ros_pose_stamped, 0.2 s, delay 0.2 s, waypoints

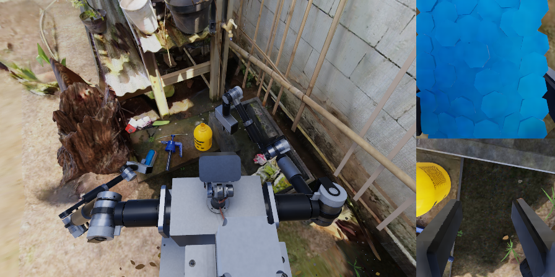R 525 -92 369, 4 -5 -100, -85 -53 0, 32. L 480 443 14, 44 -21 -87, -34 -94 6, 49. Camera -198 40 1450, 53 -2 -85, -4 -100 0
right_pose: {position: {x: 0.5249, y: -0.0919, z: 0.3694}, orientation: {x: 0.875, y: -0.482, z: 0.030, w: 0.014}}
right_gripper: {position: 0.0321}
left_pose: {position: {x: 0.4803, y: 0.4434, z: 0.0144}, orientation: {x: 0.954, y: -0.162, z: 0.243, w: 0.071}}
left_gripper: {position: 0.0493}

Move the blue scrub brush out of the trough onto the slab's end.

right_pose: {position: {x: 0.5239, y: -0.0922, z: 0.3671}, orientation: {x: 0.875, y: -0.483, z: 0.029, w: 0.016}}
right_gripper: {position: 0.0310}
left_pose: {position: {x: 0.4807, y: 0.4444, z: 0.0047}, orientation: {x: 0.954, y: -0.163, z: 0.242, w: 0.068}}
left_gripper: {position: 0.0739}
